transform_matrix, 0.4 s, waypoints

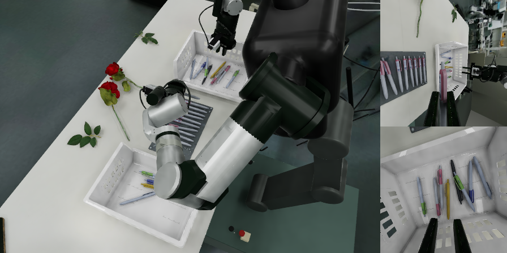R 248 -371 140, 4 14 -99, 95 -30 0, 22. L 307 8 235, 17 -80 -58, -2 -59 81, 10. Camera 38 609 1007, 19 -52 -84, -94 -35 0
right matrix: 0.295 0.955 0.039 0.248 0.944 -0.298 0.139 -0.371 0.144 -0.004 -0.990 0.140; gripper: 0.022
left matrix: 0.985 -0.023 0.171 0.307 0.124 -0.591 -0.797 0.008 0.120 0.806 -0.580 0.235; gripper: 0.010

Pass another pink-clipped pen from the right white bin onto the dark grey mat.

right matrix: 0.281 0.960 -0.016 0.247 0.959 -0.280 0.039 -0.304 0.032 -0.027 -0.999 0.052; gripper: 0.023
left matrix: 0.985 -0.022 0.171 0.307 0.125 -0.591 -0.797 0.008 0.119 0.806 -0.580 0.235; gripper: 0.000
